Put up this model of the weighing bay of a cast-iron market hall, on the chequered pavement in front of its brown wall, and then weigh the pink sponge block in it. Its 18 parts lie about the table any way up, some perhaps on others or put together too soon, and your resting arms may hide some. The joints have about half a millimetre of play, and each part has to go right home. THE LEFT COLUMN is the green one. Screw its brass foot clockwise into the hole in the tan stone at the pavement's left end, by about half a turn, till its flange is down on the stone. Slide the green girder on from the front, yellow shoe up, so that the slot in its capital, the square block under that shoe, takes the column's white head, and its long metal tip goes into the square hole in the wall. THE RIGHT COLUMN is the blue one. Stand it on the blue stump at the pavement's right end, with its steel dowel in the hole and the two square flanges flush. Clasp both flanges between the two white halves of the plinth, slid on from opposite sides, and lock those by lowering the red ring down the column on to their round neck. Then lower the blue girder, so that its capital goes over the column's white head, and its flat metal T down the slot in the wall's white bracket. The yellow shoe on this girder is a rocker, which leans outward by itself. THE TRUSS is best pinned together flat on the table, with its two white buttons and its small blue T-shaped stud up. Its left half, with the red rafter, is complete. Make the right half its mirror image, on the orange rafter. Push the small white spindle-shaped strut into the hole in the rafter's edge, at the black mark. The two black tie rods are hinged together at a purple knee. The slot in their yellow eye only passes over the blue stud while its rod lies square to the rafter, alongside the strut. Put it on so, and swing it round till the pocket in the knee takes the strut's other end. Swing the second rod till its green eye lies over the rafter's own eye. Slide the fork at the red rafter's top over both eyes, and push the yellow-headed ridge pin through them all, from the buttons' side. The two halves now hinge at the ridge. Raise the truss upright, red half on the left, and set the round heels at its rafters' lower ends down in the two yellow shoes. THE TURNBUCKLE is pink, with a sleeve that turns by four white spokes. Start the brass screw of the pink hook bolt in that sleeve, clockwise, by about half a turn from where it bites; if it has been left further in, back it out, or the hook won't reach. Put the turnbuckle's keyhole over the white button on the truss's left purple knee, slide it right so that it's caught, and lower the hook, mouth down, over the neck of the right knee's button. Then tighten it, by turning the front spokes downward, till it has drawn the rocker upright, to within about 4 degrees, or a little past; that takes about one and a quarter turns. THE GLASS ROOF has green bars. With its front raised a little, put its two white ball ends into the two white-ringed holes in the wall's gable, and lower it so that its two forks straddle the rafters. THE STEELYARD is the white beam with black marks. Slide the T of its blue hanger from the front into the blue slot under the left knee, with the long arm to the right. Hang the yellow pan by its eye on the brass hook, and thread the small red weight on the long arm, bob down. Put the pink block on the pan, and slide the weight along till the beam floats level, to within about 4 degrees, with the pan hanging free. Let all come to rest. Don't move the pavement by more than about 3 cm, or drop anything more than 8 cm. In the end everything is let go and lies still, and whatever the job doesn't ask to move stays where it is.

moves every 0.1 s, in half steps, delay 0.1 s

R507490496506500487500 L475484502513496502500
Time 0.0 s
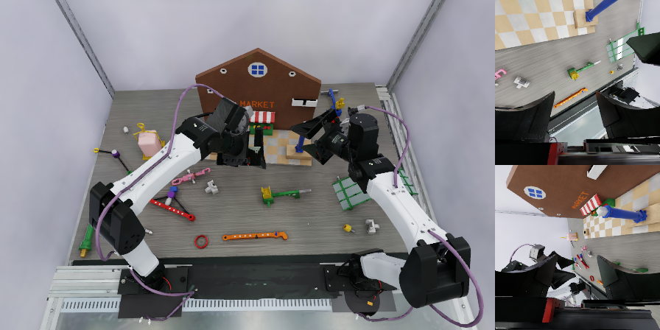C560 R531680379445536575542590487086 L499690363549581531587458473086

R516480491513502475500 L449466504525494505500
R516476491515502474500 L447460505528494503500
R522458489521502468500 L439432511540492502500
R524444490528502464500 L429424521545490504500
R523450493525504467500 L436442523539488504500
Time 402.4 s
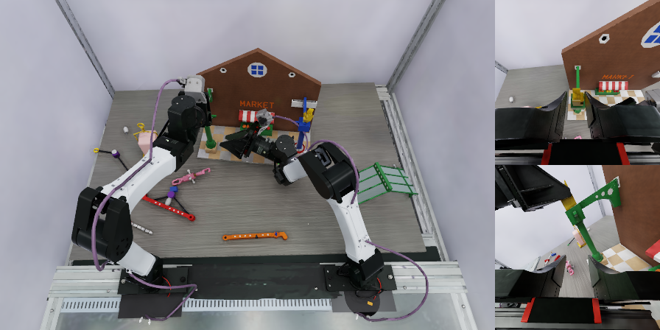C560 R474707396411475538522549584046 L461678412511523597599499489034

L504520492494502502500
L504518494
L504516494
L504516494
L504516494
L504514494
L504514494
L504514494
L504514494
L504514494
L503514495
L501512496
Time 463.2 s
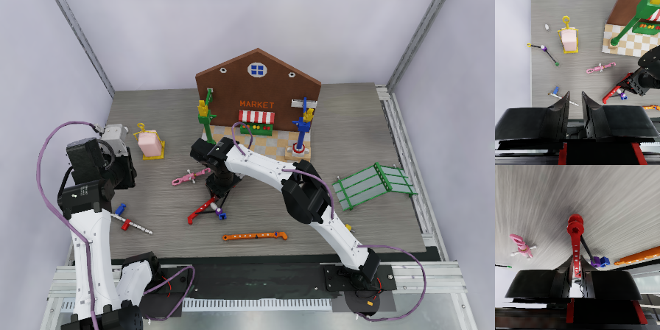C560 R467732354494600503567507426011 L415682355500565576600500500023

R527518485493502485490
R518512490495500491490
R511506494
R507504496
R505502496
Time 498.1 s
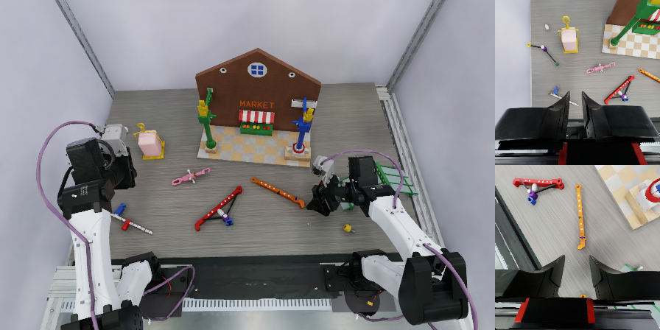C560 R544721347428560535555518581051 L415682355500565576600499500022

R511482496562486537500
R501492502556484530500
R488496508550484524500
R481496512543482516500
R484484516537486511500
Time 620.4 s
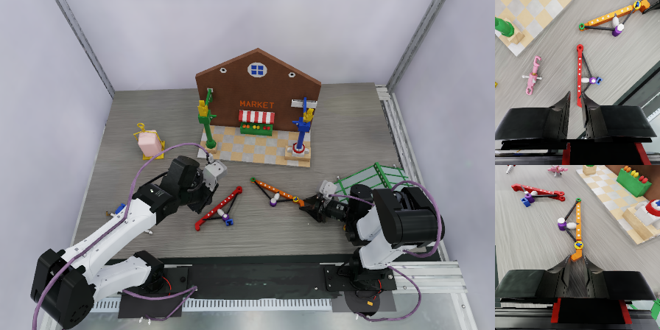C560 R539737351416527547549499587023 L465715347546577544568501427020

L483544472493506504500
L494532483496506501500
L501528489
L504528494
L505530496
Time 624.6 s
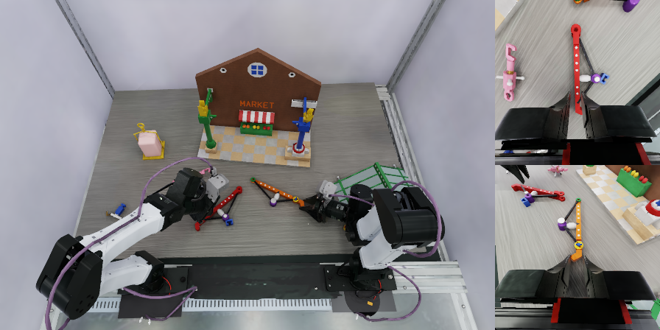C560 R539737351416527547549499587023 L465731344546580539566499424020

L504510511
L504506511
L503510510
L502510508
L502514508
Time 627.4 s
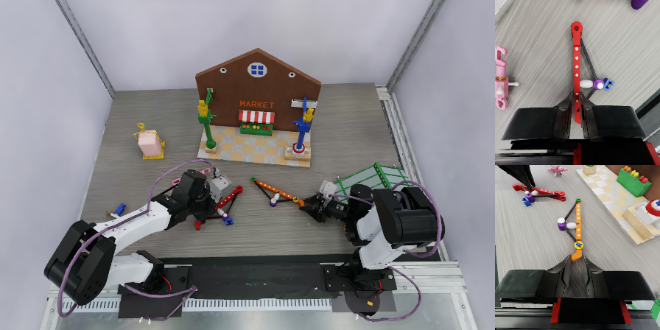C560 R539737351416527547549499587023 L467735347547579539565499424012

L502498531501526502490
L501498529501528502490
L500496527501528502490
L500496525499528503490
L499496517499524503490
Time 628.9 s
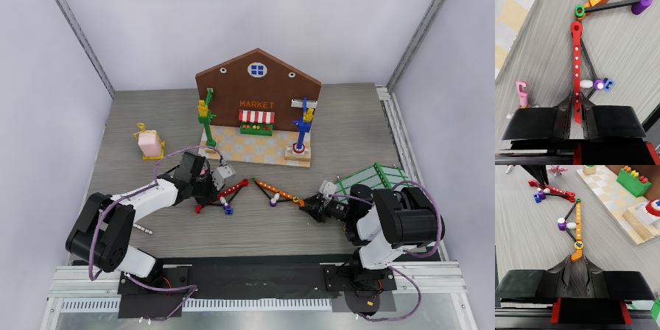C560 R539737351416527547549499587023 L468735358553580530549500413012

L504500499
L504500499
L504500499
L504500499
L504500499
L503500495
L502500493
L500500494
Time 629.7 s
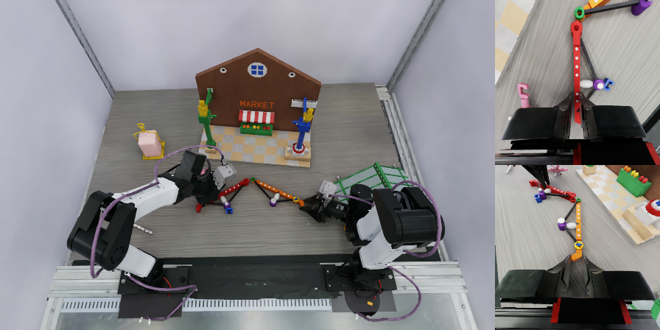C560 R539737351416527547549499587023 L469735359553580529548500412012

L500500494
L500500494
L500500494
L500500494
L500500494
L500500494
L500500494
L500500494
L500500494
L501500496
L501500496
L501500496
L501500496
L501500496
L501500496
L501500497
L503502497
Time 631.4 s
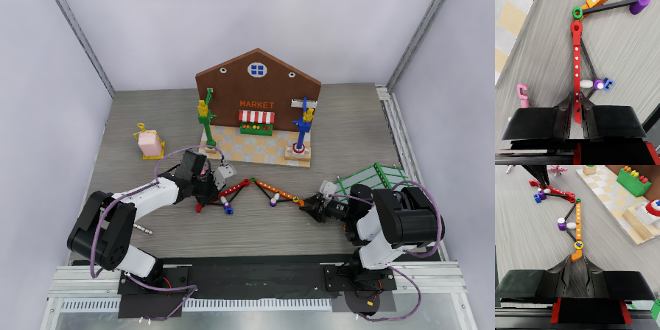C560 R539737351416527547549499587023 L469735358553580528547500412012

L504504499499500503490
L506504500
L503504501
L499504503
L497504503
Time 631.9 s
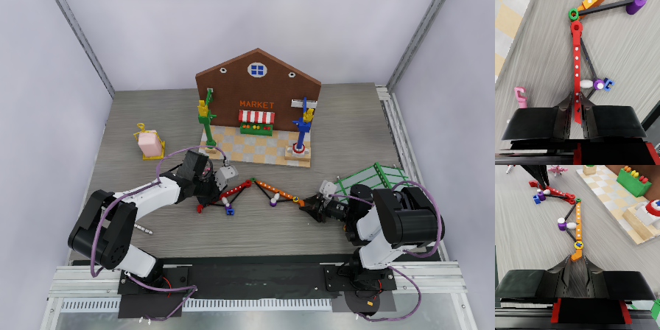C560 R539737351416527547549499587023 L470735358553580527545500411012

L497502503
L497502503
L497504503
L497504503
L497502503
L497504503
L497504503
L497504503
L497504503
L497504503
L497502503
L497502503
L497502503
L497502503
L499502504
L502502506
L502502508499498503490
L504502507
L504502507
L504502505
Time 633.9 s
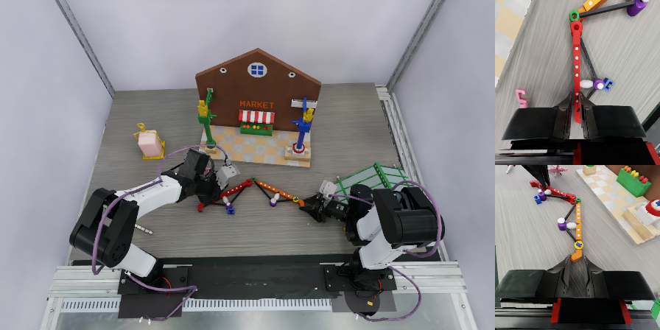C560 R539737351416527547549499587023 L471735358553581527545500411012

L504502505
L504502505
L506502504
L506500504
L503502503
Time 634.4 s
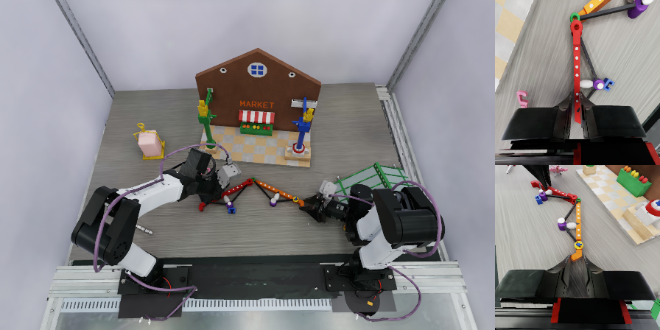C560 R539737351416527547549499587023 L472736359552581527545500411012

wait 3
L503500503
L506500504499498503490
L508500504
L508500504
L505500503
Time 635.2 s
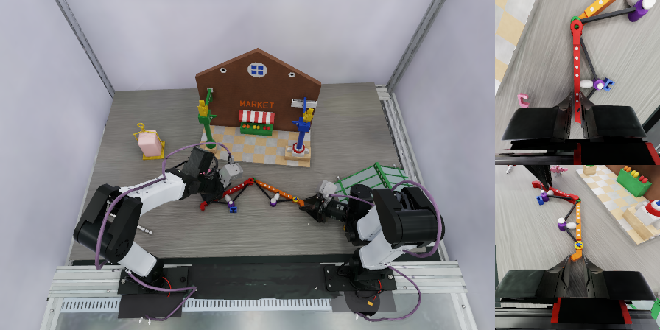C560 R539737351416527547549499587023 L473736360551581527546500411012

L505500503
L506500504
L506500504
L503500503
hold
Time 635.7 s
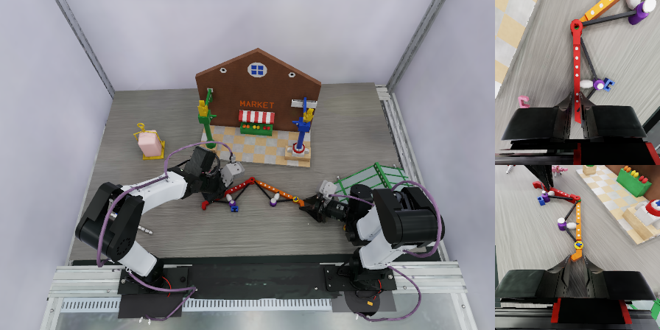C560 R539737351416527547549499587023 L474736360551582527546500411012

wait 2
L503500501498500501490
L504500501
L504500501
L504500499499500503490
L504500499
L504500499
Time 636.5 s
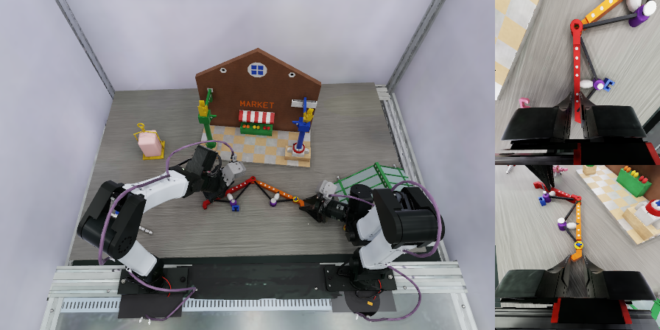C560 R539737351416527547549499587023 L475736361551582526546500411012

hold
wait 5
L499500498499500503490
hold
hold
hold
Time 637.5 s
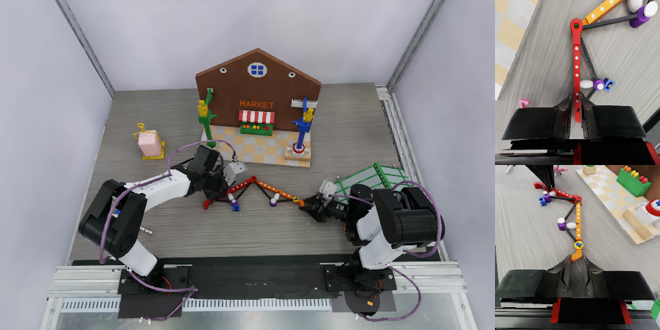C560 R539737351416527547549499587023 L475736361549583526546500411012

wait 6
L499500496499500503490
L498500494
L496500495
L496500495
L496502495
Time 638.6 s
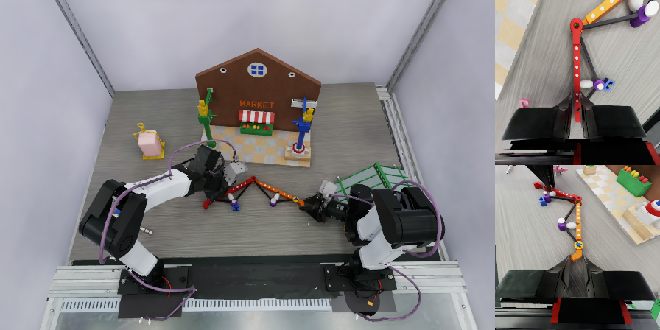C560 R539737351416527547549499587023 L475736361548584526546501411012

L496502495
L496502495
L496502495
L496502495
L496502495
L496500495
L496502495
L496502495
L496500495
L496500495
L496502495
L496502495
L497500497
hold
L497500497
L499498498
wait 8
R504494499
R508488498
R507488496
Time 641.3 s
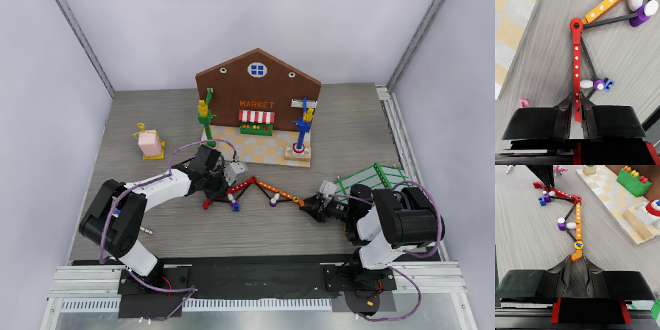C560 R539737351416527547549500587023 L475735361548584526546500411012

R506490498
R503494501
R501494502
R501494502
R501494502
R501494502
R501494502
R501494504
R501494502
R501494502
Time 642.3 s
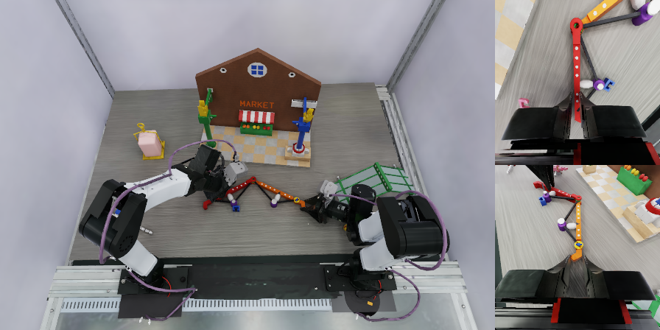C560 R539736350416528547549500587023 L475735361548584525546500411012

R501494502
R501494502
R499494503
R499494503
R500496500501500502514
R500500500500500500512
R500500500500500500511
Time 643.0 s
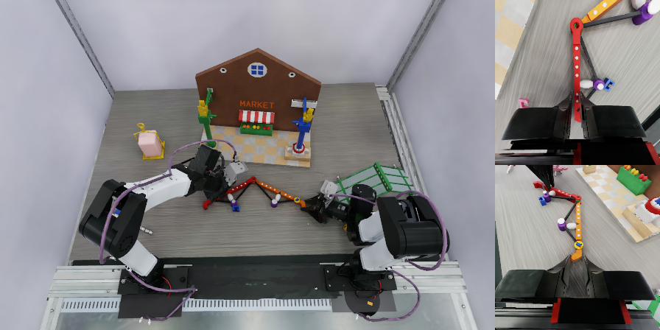C560 R540736350416528547549500587028 L475735361548584525546500411012

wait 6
L502500499
hold
hold
L504500499
L504500499
L505500496
L505500496
L505500496
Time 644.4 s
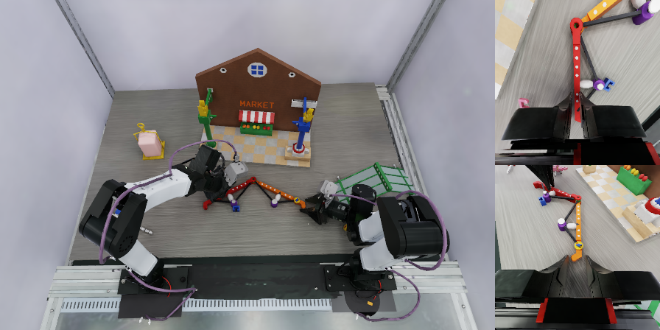C560 R540736350416528547549500587034 L475736360547584525546501411012

L504500499
hold
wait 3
R507478496500500500514
R515458493500500500514
R524438488499500498510
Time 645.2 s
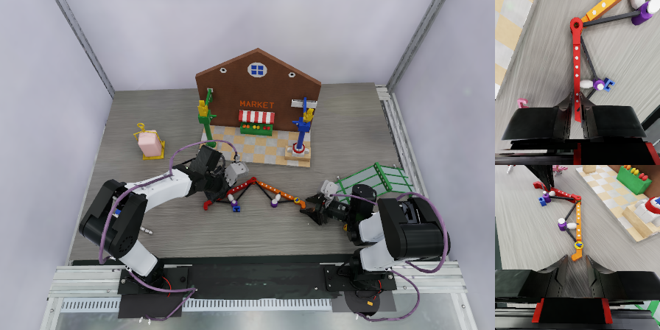C560 R540735350417528548549500587043 L475736360547584525546501411012

R525438481491500497500
R530468463469504489500
R536496449452508482500
R538518442441512475500
R542530440439514467500
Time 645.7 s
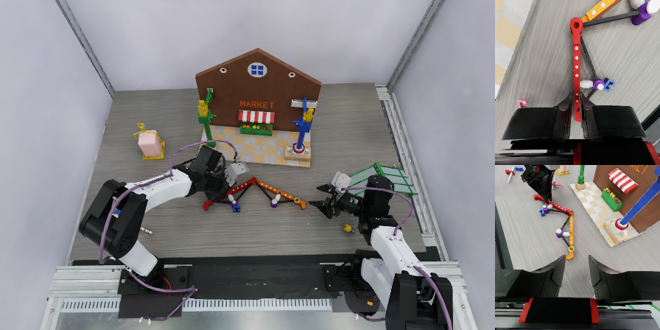C560 R546719351420530552552493585048 L475736360547584525546500411012

R542534442442514462500
R547530445446514456500
R549524449452512455500
R547518451455508451500
R548518453457504451500
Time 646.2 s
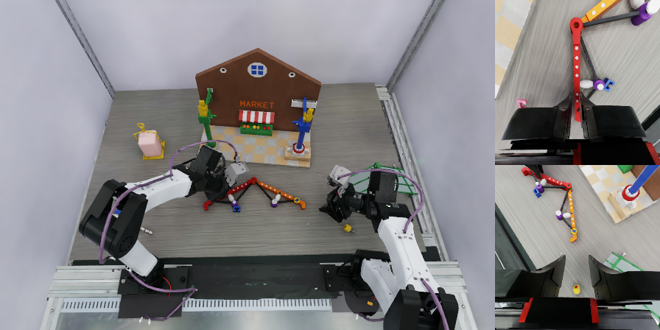C560 R554719344433557547559503581048 L475736360548584525546500411012

R548516453458502448500
R550514454460500448500
R551508456462498447500
R554502458466496446500
R554500459468494445500
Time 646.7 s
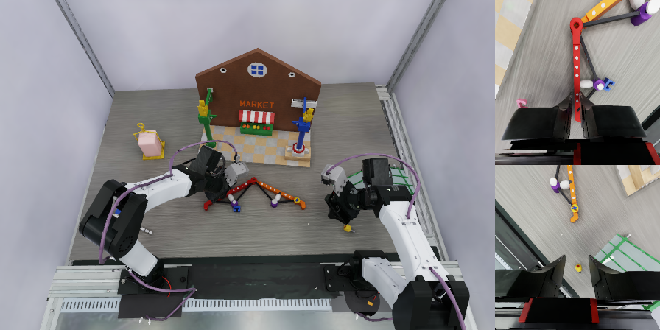C560 R560719339451581531559505580048 L475736360548584525546500411012

R554500459468492445500
R554500459470490445500
R557500461470490447500
R557500461472488446500
R550512467476488451500
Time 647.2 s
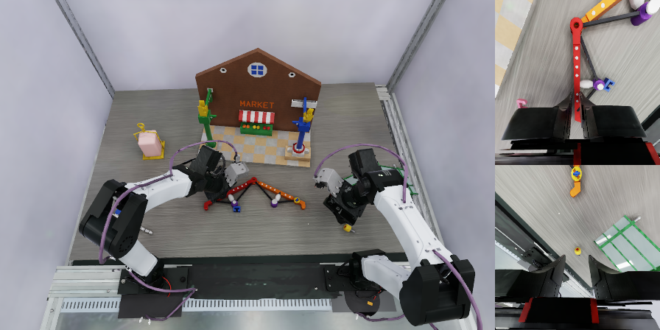C560 R567719334474595515555503583048 L475736360548584525546500411012

R541522472480488458500
R535526478485492467500
R530526482488496476500
R524528484490498482500
R518526490493498485500
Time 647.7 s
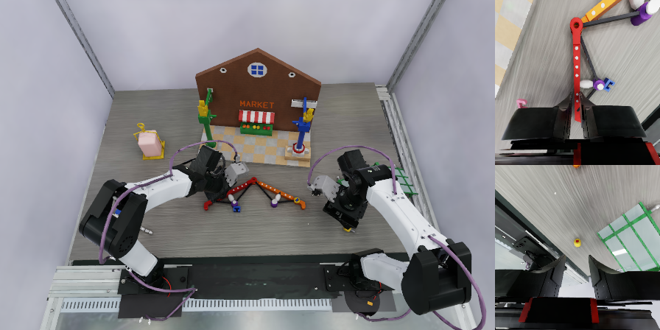C560 R571722331489599505550502586048 L475736360548584525546500411012

R513526494496498489500
R511524494497498490500
R510524493497498490500
R511518494497498490500
R510514493497498490500
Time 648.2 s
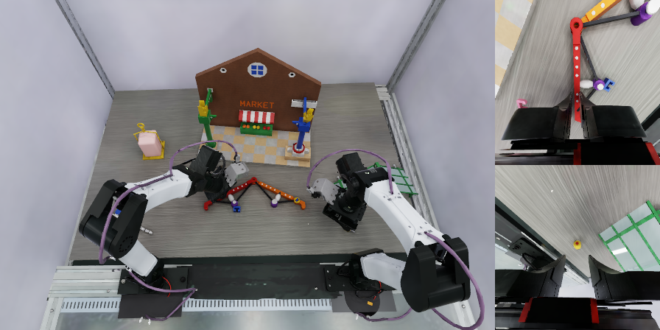C560 R572725331490599504550502586048 L475736360548584525546500411012

R510510493497498490500
R510508491497498490500
R511508490495498491500
R511506490495498491500
R511506490495498491500
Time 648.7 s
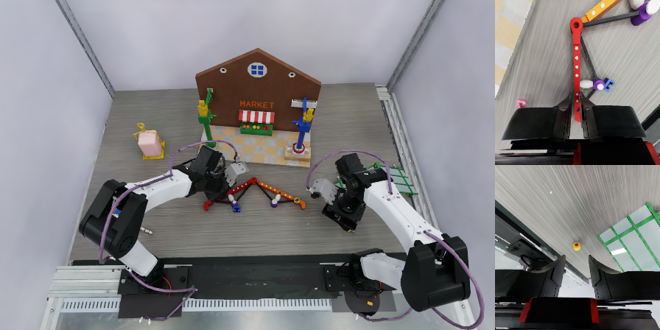C560 R571726331490599505550501587048 L475736360548584525546500411012

R511506490495498491500
R511506490495498491500
R511506490495498491500
R511506490495498491500
R511506490495498491500
R511506490495500491500
R507504489496500493500
R504502492
R502500493
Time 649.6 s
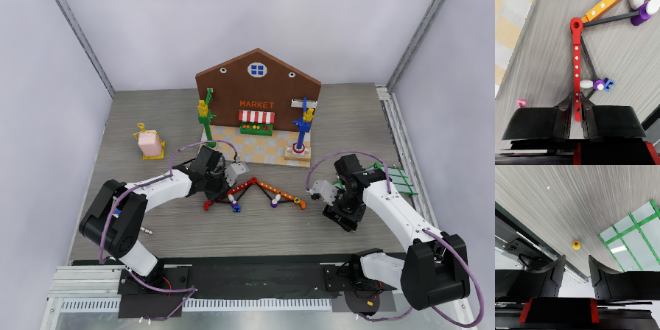C560 R573727331493600504550500587048 L475736360548584525546500411012

R502500493
R502500493
R502500493
R502500493
R502500493
R502502493
R502502493
R501500496
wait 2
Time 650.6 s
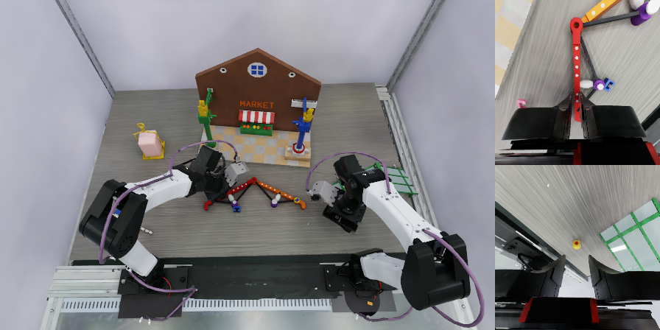C560 R573727330494600503549500587048 L475736360548584525546500411012

hold
R499516498499494496500
R499528498500490494500
R499530498500490494500
R500528506505492496500
R499524515510494497500
R499520517510494499500
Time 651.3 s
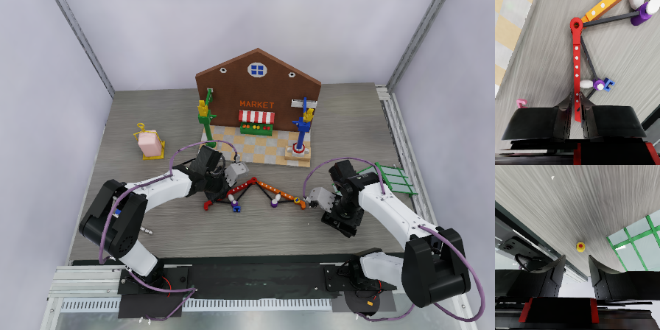C560 R573731327497600499546502589048 L475736360548584525546500411012

R497520518508496499500
R497518518506496500500
R497516518506498500500
R499516515506496500500
R497516516507498502500
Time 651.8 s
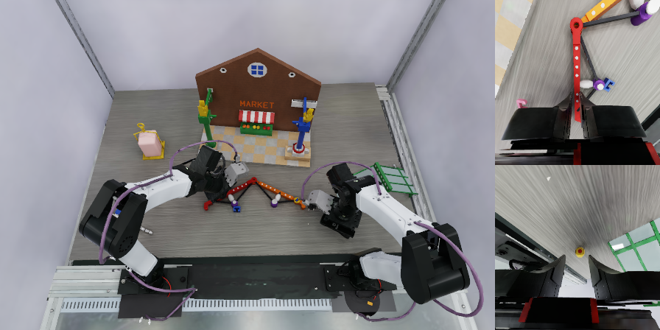C560 R573735328499600500545501589048 L475736360548584525546500411012

R496516514507498502500
R496512514507498502500
R496506514507498502500
R496502514507498502500
R497502511
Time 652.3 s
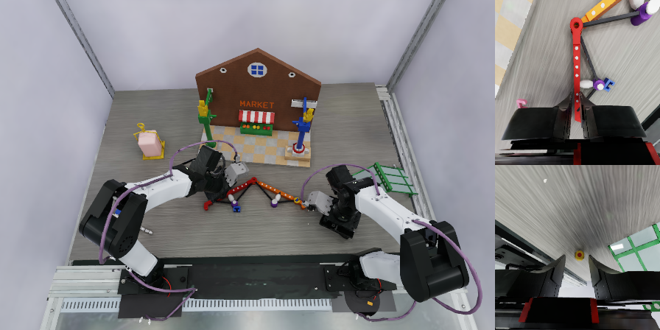C560 R573737328499600501545500589048 L475736360548584525546500411012

R497502511
R497500511
R497500511
R497500511
R497500511
R497500511
R497500511
R499500509
R498500507
R499500504
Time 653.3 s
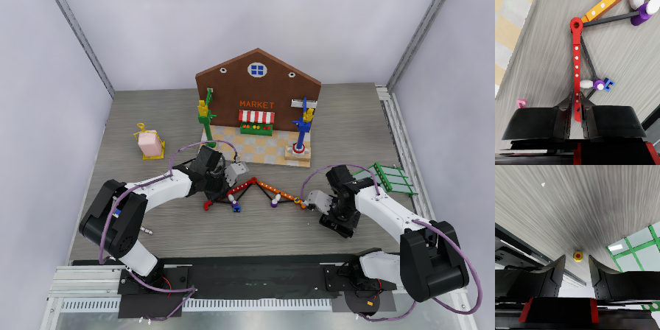C560 R573737329498600502545499589048 L475736360548584525546500411012

hold
hold
hold
R501500502
R501500504
R501500504
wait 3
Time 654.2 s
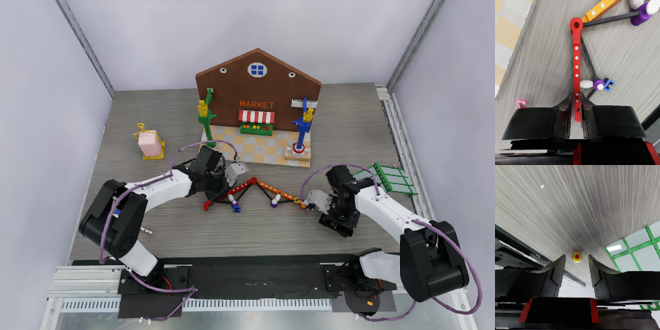C560 R573737330498600503544498590048 L475736360548584525546500411012

hold
hold
hold
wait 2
R499500503500498500460
R499500503500498500460
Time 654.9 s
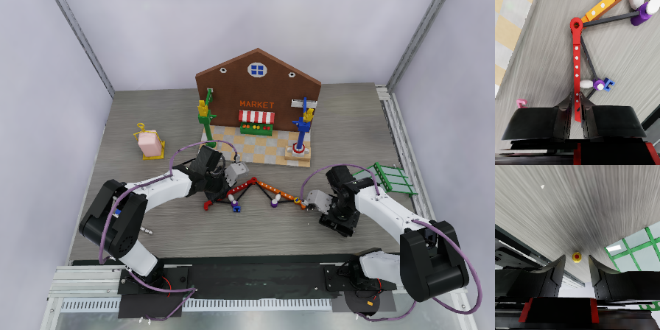C560 R573737330498600503544498590042 L475736360548584525546500411012

R499500503500498500464
R499498503500500500482
R501498502500500500482
R501498502500500500482
R499458503
R498420501
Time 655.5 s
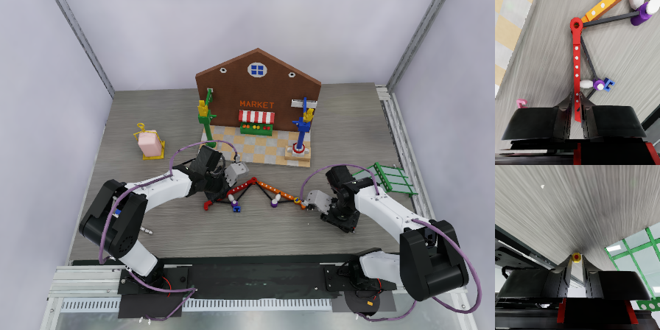C560 R573737330498600503543498590018 L475736360548584525546500411012

R490386507504502505490
R480372511508502512490
R462408512509506522490
R444448514510508532490
R425478520512508542490
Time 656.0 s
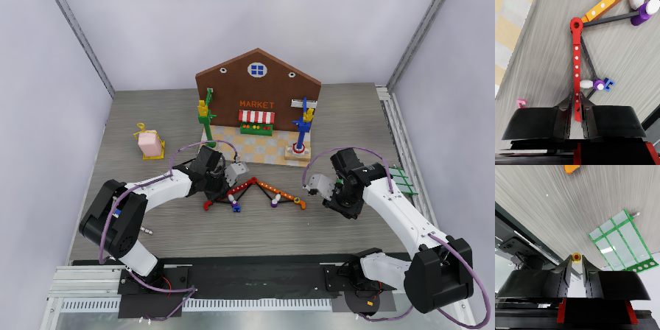C560 R570720336493599512544492590018 L475736360548584525546500411012

R410484533518508551490
R401482551527508557490
R395482559528506560490
R393484560526504561490
R392484562527500563490
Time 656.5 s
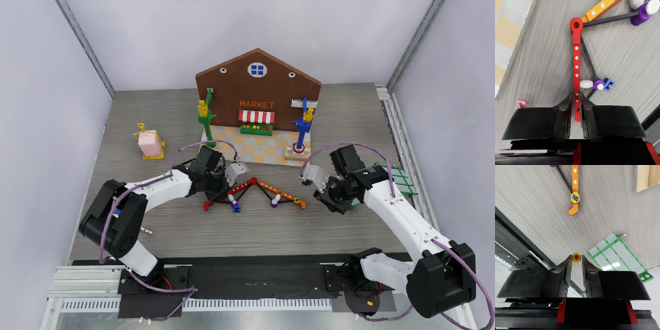C560 R558719342471593522549494587018 L475736360548584525546500411012

R389480565527496563490
R387476566527494565490
R410474552520494550490
R409474550521492552490
R406470553522488554490
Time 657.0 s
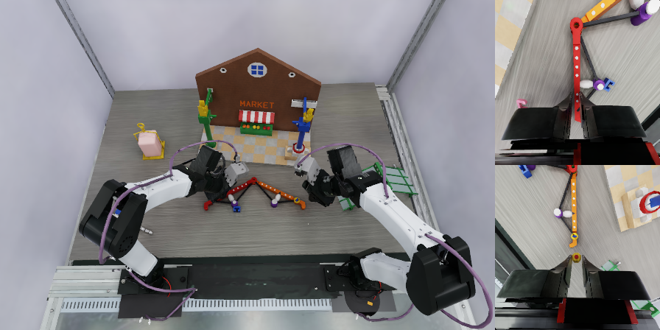C560 R543720351447578533549497587018 L475736360548584525546500411012

R421474542517488545490
R414470547519484546490
R407464551522482550490
R421468540520484544490
R417466542519480546490
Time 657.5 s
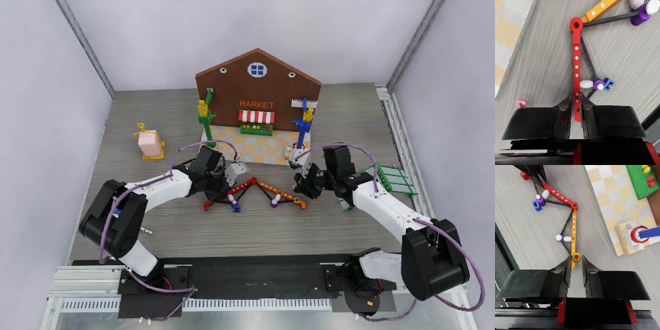C560 R531720359430563535545500589018 L475736360548584525546500411012

R412460545522478550490
R421458540520480544490
R422464533519478540490
R428462530520480536490
R431466528519480534490
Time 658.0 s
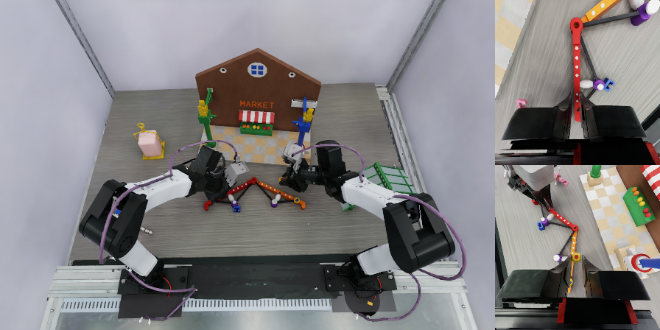C560 R520721366418546533538502592018 L475736360548584525546500411012

R438474522515484527490
R449472517514488523490
R454472515512490519490
R464470512511492515490
R470474510509492514490
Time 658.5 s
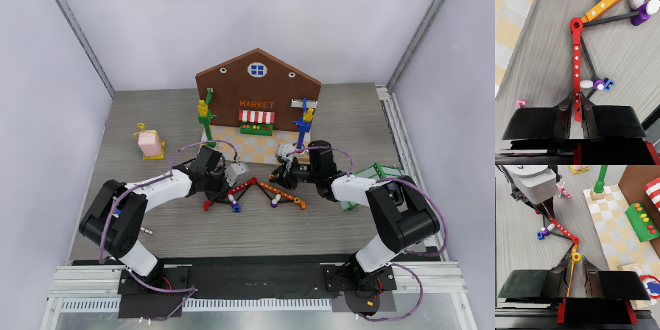C560 R513723369413538531534501594018 L475736360548584525546500411012

R471476509508494512490
R470478510508494512490
R469482508507494510490
R471480509507494510490
R476476512507496510490
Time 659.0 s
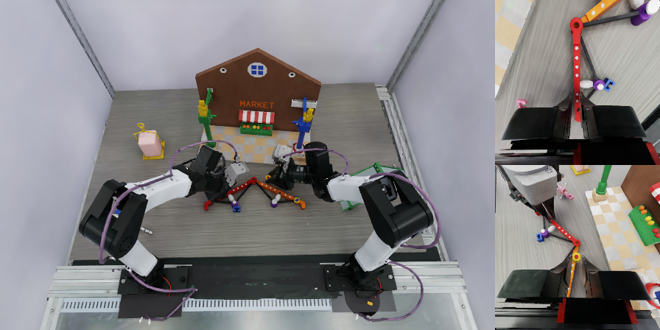C560 R510725370412537529532501595018 L475736360548584525546500411012

R481472512507498510490
R483468514507498510490
R483468512507498510490
R485470511507498508490
R485470511507498508490
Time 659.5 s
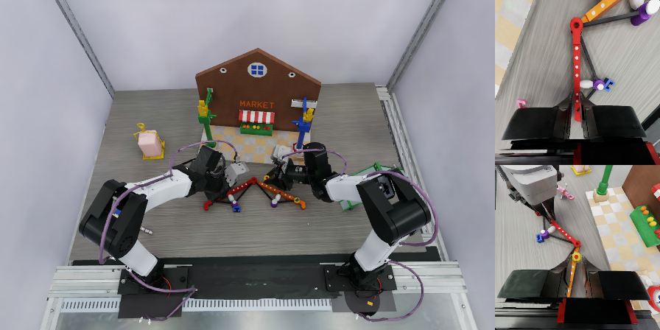C560 R509726370411536529532501595018 L475736360548584525546500411012

R485470511507496508490
R485470511507496508490
R484470509507496508490
R485470511507498508490
R484470509507498508490
R485470511507496508490
R485470511507496508490
R487470511507498508490
R485470511507498508490
R485470511507498508490
R487470511507498508490
R487470511507498508490
R487470511507498508490
R487470511507498508490
R485470511507498508490
R487472511507496508490
R488476508506496506490
R491482505506496504490
R492484502503496503490
